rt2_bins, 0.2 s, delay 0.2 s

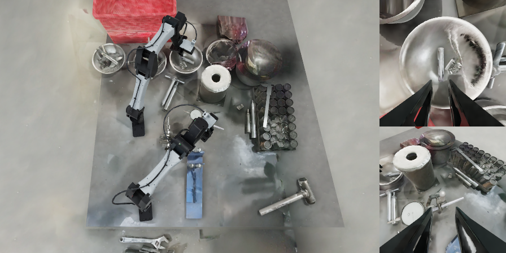R 376 106 254, 55 48 -68, 66 -75 0, 43. L 311 583 88, 26 -14 -96, -54 -84 -2, 32. Camera 262 -113 1280, 3 20 -98, 99 -13 0

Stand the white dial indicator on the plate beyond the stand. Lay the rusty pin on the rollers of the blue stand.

0 134 134 120 128 128 128 145 137 123 114 126 128 127 174
